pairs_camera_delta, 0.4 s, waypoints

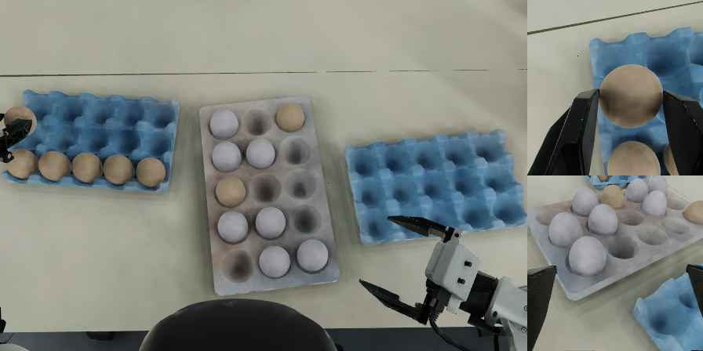R 147 95 636, -84 -34 42, 46 -86 22, 82. L -348 -75 712, 19 -43 88, 97 22 -10, 37. Camera 725, 0 -35 -94

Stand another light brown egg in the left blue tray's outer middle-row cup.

R: position x=+0 y=+0 z=+0 rotation rx=+0.0 ry=+0.0 rz=+0.1 | L: position x=-1 y=+12 z=+13 rotation rx=-0.1 ry=-0.3 rz=-0.2 grip=-11
